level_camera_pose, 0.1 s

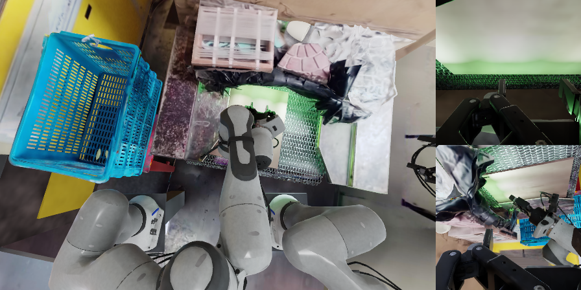R 583 558 66, -69 60 39, -49 0 -87, 88. L 190 793 285, 16 64 75, -98 0 22, 61. Camera 867, 2 99 15, 100 -2 0
R646639267431560539451500413088 L548698321516564575402500522061

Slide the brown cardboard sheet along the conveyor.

R646639267430560539451500413088 L547700323516563576402500521062
